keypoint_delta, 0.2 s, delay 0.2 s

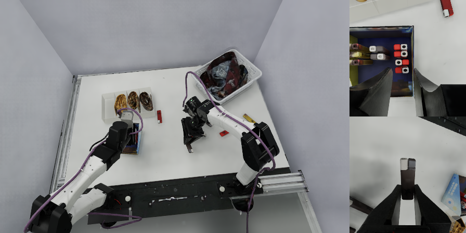R 48 893 360, -41 91 -7, -88 -42 -25, 23. L -222 864 387, 10 60 79, 99 -4 -10, 30. Camera 987, -1 87 48, 100 2 0

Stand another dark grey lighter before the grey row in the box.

R451451538424453447456458504 L531436493621466436587451532
